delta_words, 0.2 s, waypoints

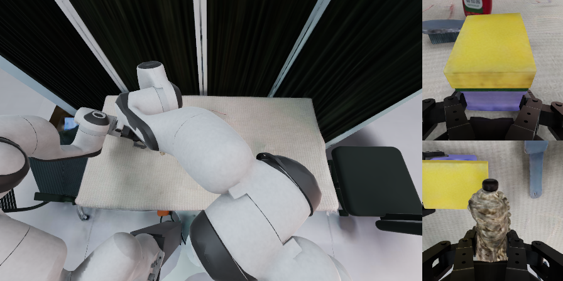R -188 709 283, -4 94 -33, 99 0 -13, 31. L -273 833 329, 83 54 -11, -13 0 -99, 58. Camera 856, 1 93 36, 100 -1 0

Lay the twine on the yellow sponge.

R left 16 down 2 away 12 ccw 3 close 30 L right 0 tipaway 0 close 39
